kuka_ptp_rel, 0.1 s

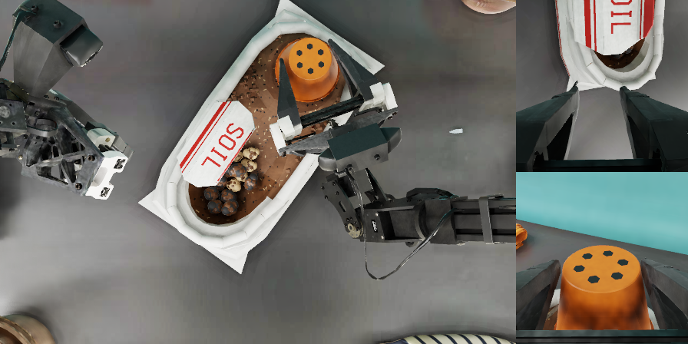R joints 7 26 33 -98 80 150, 148 -62 125, 94 34 -7, 34 -94 0, 57. L joints 12 -27 34 -8 55 -43, 40 157 233, -2 -47 -88, -52 -75 41, 28. Camera 3 0 868, 1 0 -100, 1 -100 0

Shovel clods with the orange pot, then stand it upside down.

R: PTP_REL {A1 0.03, A2 0.59, A3 -0.07, A4 -0.04, A5 0.08, A6 0.52}
R: GRIP(16.1)
L: GRIP(28.7)
